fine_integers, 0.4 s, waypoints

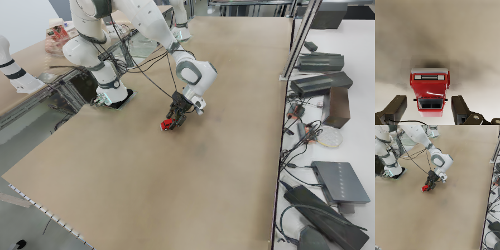R 454 -94 24, -53 -46 -71, 66 -75 -1, 65. Camera 842 -535 647, -35 56 -75, 91 41 -11
45390,-9416,2413,25091,9563,-10390,6460

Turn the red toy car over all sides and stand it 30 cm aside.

45682,-9564,1976,25047,9313,-10451,1278
